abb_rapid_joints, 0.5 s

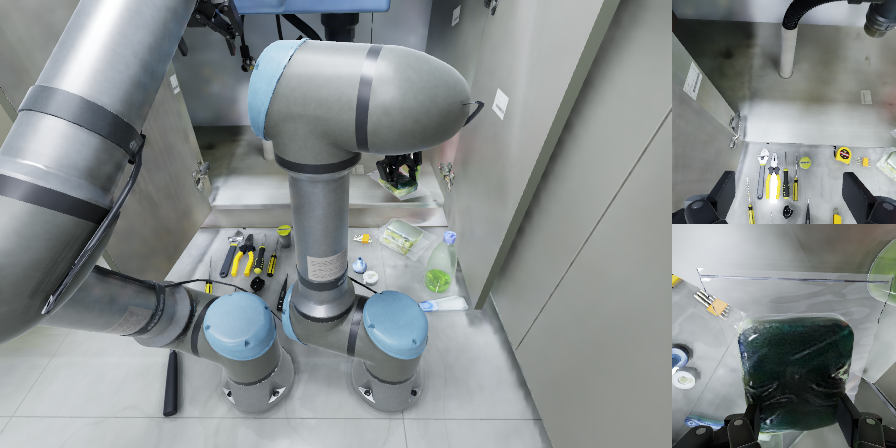R joints 72 -87 107 -103 -107 -49, 457 -225 197, -16 -24 -96, 55 -83 12, 61. L joints 72 -118 84 -82 -81 -17, 369 208 568, 48 2 -88, 2 -100 -1, 88. Camera -344 -41 739, 76 1 -65, 0 -100 -2
T_ROB_R: MoveAbsJ [71.9,-87.1,106.7,-103.0,-106.6,-49.1], vmax, fine, tool0;
T_ROB_R: g_MoveTo 61.5;
T_ROB_L: MoveAbsJ [72.3,-118.0,84.2,-81.6,-80.5,-17.0], vmax, fine, tool0;
T_ROB_L: g_MoveTo 87.6;

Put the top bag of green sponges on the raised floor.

T_ROB_R: MoveAbsJ [81.0,-73.2,95.7,-100.5,-103.6,-29.2], vmax, fine, tool0;
T_ROB_R: g_MoveTo 21.3;
